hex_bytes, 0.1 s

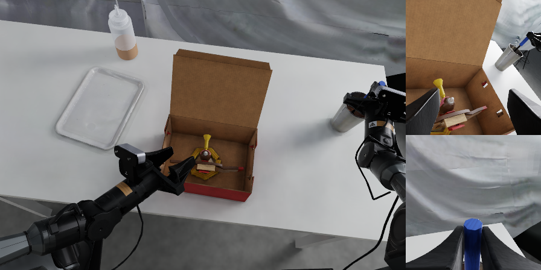R 476 638 429, 33 18 93, 94 0 -34, 15. L -24 647 239, 69 27 67, 69 -52 -51, 67. Camera 851, 4 91 41, 100 -5 0

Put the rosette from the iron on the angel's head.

87C7FE7E7800800800FFF7F68308137C884478452A
